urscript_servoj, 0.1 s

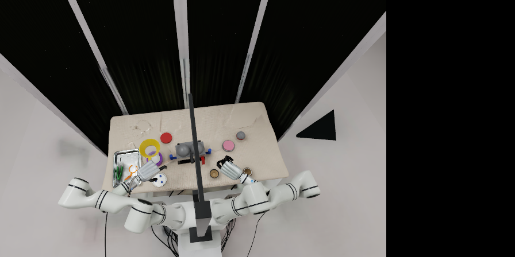R joints 10 -71 -2 -106 -125 74 -75, 276 -177 196, 65 19 -74, 18 90 39, 37, tips -17 87 123, -34 118 149, -43 76 115, -55 77 96, -72 81 90. L joints -29 -49 15 -113 119 76 15, 238 187 218, -2 -55 -83, 51 -72 47, 73, tips 14 75 135, 30 134 155, 28 82 89, 43 83 79, 60 85 70. Camera -151 24 1340, 51 -3 -86, -9 -100 -2
servoj([0.1775, -1.2455, -0.0401, -1.8543, -2.1764, 1.2907, -1.3074]) # right
rq_move(168) # right
set_thumb([-0.017, 0.087, 0.123]) # right
set_index([-0.034, 0.118, 0.149]) # right
set_middle([-0.043, 0.076, 0.115]) # right
set_ring([-0.055, 0.077, 0.096]) # right
set_little([-0.072, 0.081, 0.090]) # right
servoj([-0.5024, -0.8495, 0.2621, -1.9686, 2.0682, 1.3254, 0.2570]) # left
rq_move(81) # left
set_thumb([0.014, 0.075, 0.135]) # left
set_index([0.030, 0.134, 0.155]) # left
set_middle([0.028, 0.082, 0.089]) # left
set_ring([0.043, 0.083, 0.079]) # left
set_little([0.060, 0.085, 0.070]) # left

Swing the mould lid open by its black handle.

servoj([0.1736, -1.2414, -0.0397, -1.8586, -2.1734, 1.2921, -1.3063]) # right
rq_move(153) # right
set_index([-0.034, 0.117, 0.149]) # right
servoj([-0.4588, -1.0179, 0.2735, -1.9016, 1.9800, 1.3355, 0.1005]) # left
rq_move(0) # left
set_thumb([0.015, 0.066, 0.142]) # left
set_index([0.027, 0.147, 0.153]) # left
